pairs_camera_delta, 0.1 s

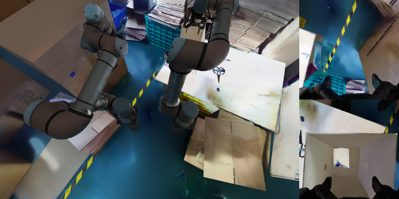R 327 -516 985, 3 43 90, -99 -14 10, 87. L -221 -386 855, 8 -4 100, -100 -5 8, 87. Camera 1019, -4 -42 -90

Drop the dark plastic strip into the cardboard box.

R: position x=+16 y=-21 z=-59 rotation rx=+0.1 ry=+1.2 rz=+2.6 grip=-2 | L: grip=+1
